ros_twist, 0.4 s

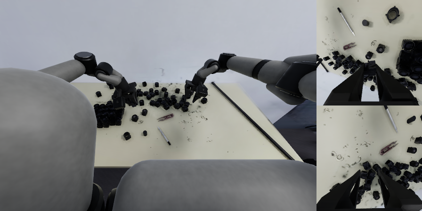R 502 -107 101, -24 25 -94, 11 97 23, 44. L 453 181 125, 0 -33 -94, 1 94 -33, 26. Base. Camera 64 62 510, 69 0 -72, 0 -100 0

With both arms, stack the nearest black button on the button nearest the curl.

right_twist: {linear: {x: 0.009, y: 0.018, z: -0.017}, angular: {x: -0.17, y: -0.25, z: 0.33}}
right_gripper: {position: 0.043}
left_twist: {linear: {x: 0.008, y: 0.014, z: -0.023}, angular: {x: 0.29, y: 0.00, z: 0.01}}
left_gripper: {position: 0.023}
cmd_vel: {linear: {x: 0.000, y: 0.000}, angular: {z: 0.000}}
